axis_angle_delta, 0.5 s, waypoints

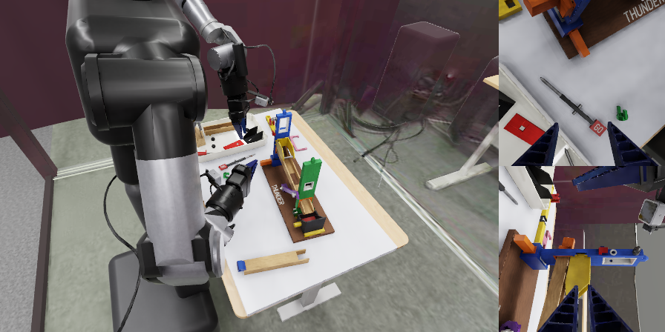R 250 -1 143, 70 70 -8, 7 5 100, 12. L 273 159 135, 7 -35 -94, -57 -79 25, 51. Camera -19 -605 821, 26 64 -72, 92 -38 0

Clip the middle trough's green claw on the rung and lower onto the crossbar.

right position: 0.0 0.0 0.0; gripper: 1.2
left position: -2.4 19.3 -5.7; rotation: 0.40 -0.03 0.92 35.1; gripper: 5.0
